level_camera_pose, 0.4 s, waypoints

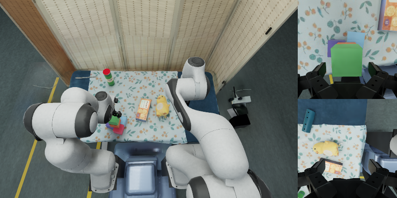R 211 835 431, 3 100 -1, 5 -1 -100, 85. L -256 1103 420, 0 100 2, 99 0 -17, 85. Camera 1340, 1 89 45, 100 -1 0
R553709358503600499505499400085 L436776355500600502599500483085

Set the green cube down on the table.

L436791356500600502599500484085
